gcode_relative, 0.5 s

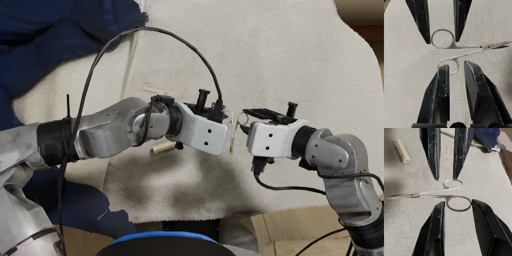R 259 -115 151, 49 65 -58, 84 -20 50, 24. L 259 -73 145, 13 -78 -62, -83 26 -49, 12. Camera 100 -14 710, 25 -1 -97, -3 -100 0

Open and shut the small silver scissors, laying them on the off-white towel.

T1 G91 G1 X0.2 Y0.5 Z1.1 A0.0 B0.1 C0.4 S18.7
T2 G91 G1 X5.1 Y23.8 Z4.0 A4.1 B1.4 C0.6 S11.0
